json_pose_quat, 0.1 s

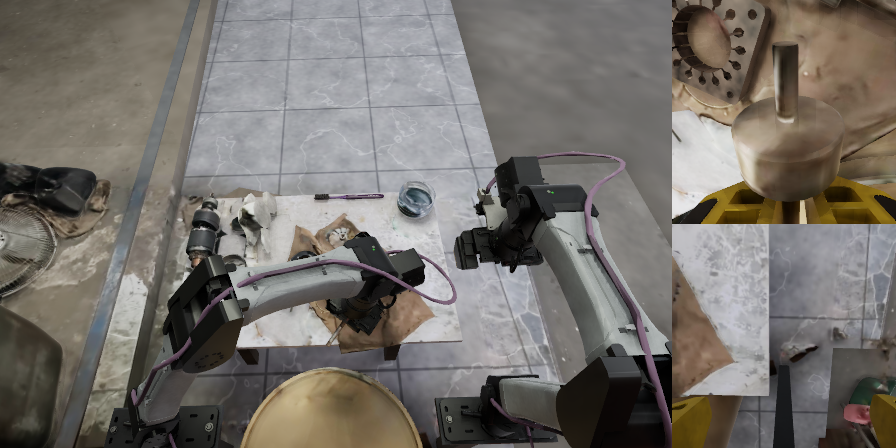R 248 -307 182, 23 0 -97, 4 -100 1, 81. L 183 -43 77, 10 15 -98, -58 -80 -18, 9. Camera -122 -24 846, 57 0 -82, -3 -100 -2
{"right": {"position": [0.248, -0.307, 0.182], "rotation": [0.003, 0.993, 0.023, 0.115], "gripper": 0.081}, "left": {"position": [0.183, -0.043, 0.077], "rotation": [0.086, -0.947, 0.308, -0.027], "gripper": 0.009}}

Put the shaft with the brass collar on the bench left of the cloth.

{"left": {"position": [0.180, -0.044, 0.081], "rotation": [0.089, -0.948, 0.306, -0.025], "gripper": 0.000}}
